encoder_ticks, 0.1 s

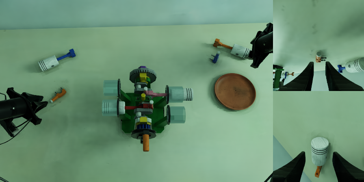R joints -15 146 -129 12 60 95, 566 -418 64, 38 9 -92, -85 42 -31, 52. L joints 30 116 -54 -70 46 -47, 379 347 45, 49 -50 -71, 72 70 1, 23. Camera 18 12 855, 44 0 -90, -2 -100 -1
1881,3708,582,2182,2726,3124,52,2394,3369,1434,1253,2569,1509,23

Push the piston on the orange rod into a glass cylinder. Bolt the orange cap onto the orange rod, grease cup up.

1883,3707,588,2180,2718,3126,52,2394,3369,1434,1253,2569,1509,24
